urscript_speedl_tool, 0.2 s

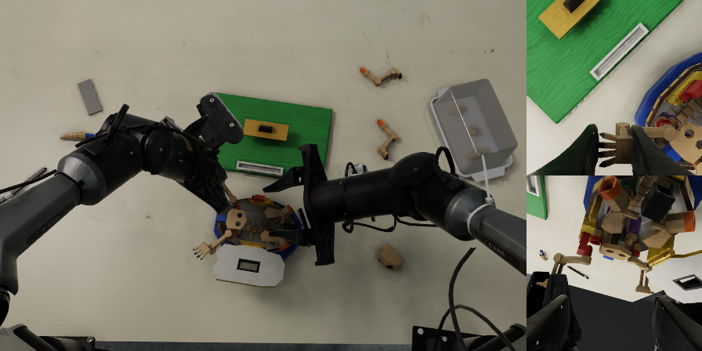R 10 736 201, -77 63 4, 13 22 -97, 59. L -84 757 269, 30 94 17, 57 -3 -82, 23. Camera 865, -1 94 33, 100 1 0

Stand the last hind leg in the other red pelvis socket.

speedl(in_tool([0.000, 0.000, 0.000, 0.00, 0.00, 0.00]), a=5) # right
rq_move(102) # right
speedl(in_tool([-0.002, 0.000, 0.010, 0.00, 0.00, 0.00]), a=5) # left
rq_move(222) # left
